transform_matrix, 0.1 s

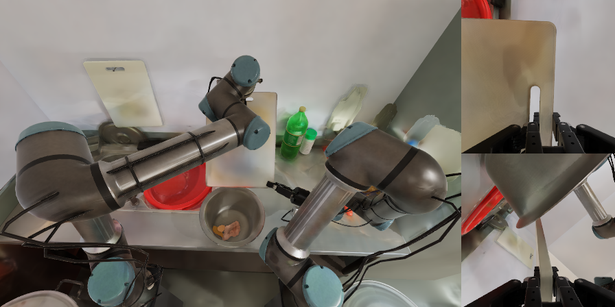R 378 -192 187, 25 93 28, -72 -1 69, 18. L 624 -65 456, 72 0 -69, 69 5 72, 21. Camera -111 -42 928, 66 2 -75, 3 -100 1
right matrix: -0.641 -0.724 0.254 0.378 0.375 -0.007 0.927 -0.192 -0.670 0.690 0.276 0.187; gripper: 0.018
left matrix: -0.032 0.688 0.725 0.624 0.999 0.050 -0.003 -0.065 -0.039 0.724 -0.689 0.456; gripper: 0.021

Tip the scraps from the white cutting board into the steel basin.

right matrix: -0.584 -0.776 0.239 0.399 0.376 0.003 0.927 -0.197 -0.720 0.631 0.290 0.188; gripper: 0.000
left matrix: -0.029 0.629 0.776 0.624 0.999 0.049 -0.002 -0.070 -0.039 0.775 -0.630 0.476; gripper: 0.000
